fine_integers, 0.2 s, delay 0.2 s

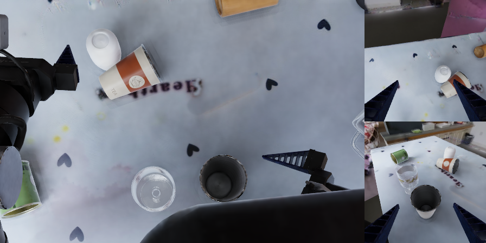R 202 -105 148, 45 79 -41, 87 -50 0, 103. L 440 218 239, 80 -13 -58, -16 -99 0, 103. Camera 139 21 889, 24 -3 -97, -11 -99 0
20199,-10479,14799,-19552,-11344,-12670,10262,44038,21813,23937,27241,-2222,13941,10340

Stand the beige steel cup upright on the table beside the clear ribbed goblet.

20109,-10498,15291,-19534,-11338,-12673,10340,44038,21813,23937,27241,-2222,13941,10340
